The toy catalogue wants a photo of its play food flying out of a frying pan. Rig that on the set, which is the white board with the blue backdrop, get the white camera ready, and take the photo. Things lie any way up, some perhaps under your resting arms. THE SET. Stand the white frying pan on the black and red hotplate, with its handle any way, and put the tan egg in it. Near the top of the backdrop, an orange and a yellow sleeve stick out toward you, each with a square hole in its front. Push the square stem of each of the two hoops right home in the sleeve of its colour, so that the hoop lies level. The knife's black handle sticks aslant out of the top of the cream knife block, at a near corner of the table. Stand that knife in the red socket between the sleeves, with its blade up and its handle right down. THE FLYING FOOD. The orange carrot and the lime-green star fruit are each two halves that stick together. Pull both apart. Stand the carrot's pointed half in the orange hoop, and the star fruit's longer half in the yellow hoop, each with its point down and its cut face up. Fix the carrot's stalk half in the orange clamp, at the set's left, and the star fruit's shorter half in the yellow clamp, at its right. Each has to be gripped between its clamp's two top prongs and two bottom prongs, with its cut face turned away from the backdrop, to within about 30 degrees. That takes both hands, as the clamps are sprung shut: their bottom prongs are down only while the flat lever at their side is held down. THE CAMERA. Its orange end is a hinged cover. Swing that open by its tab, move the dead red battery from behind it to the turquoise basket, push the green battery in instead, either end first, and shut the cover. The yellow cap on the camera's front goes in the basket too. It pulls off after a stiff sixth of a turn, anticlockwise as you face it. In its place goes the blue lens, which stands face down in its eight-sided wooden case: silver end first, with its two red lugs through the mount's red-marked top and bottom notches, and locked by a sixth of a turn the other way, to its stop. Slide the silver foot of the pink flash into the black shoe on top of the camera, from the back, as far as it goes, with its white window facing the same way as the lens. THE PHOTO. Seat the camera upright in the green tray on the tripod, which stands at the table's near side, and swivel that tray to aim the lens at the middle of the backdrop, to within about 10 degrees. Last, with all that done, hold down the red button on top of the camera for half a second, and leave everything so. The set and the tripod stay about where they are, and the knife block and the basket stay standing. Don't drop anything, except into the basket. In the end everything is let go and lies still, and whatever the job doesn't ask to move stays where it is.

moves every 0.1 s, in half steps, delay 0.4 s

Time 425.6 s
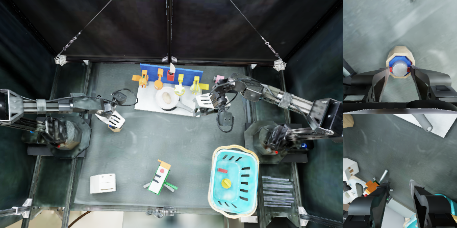C573 R532710309460587471587546517043 L436747311500600498416501555037

L509448504
L509448502
L509448502
L502450522508504500490
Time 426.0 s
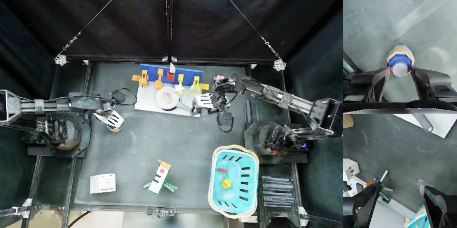C573 R531710309459587471587547517060 L435743311497600498417499555037

L496452540515510500490
L475460589532528512490
L458464626547544521490
L451464638552554534490
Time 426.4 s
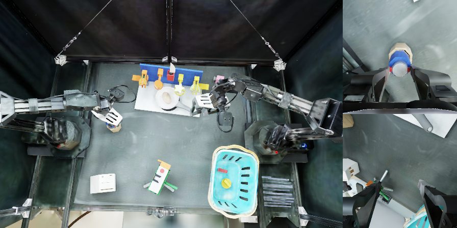C573 R531710309459587471587547517060 L434736312497600499417498556037

L450460635552558542490
L459454622548558550490
L466452610545558555490
L482450598542558559490
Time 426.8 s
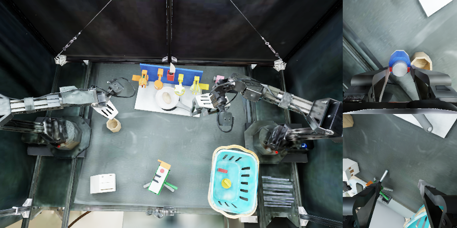C573 R531710309459587471587547517061 L427730330487596523435474571037

L491448585541558562490
L510448570539558562490
L524448560537560565490
R495502497491504498500 L542450545535560565490
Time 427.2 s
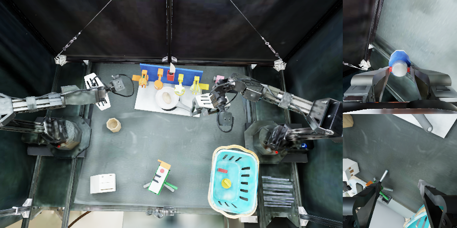C573 R531710309459587471587547517061 L421723350473579554477440577037

R491504496483510496500 L554452534535560565490
R477508491459526494500 L570454517535560565490
R467510492442540490500 L580456506537558565490
R460512490431546487500 L592464489539560564490
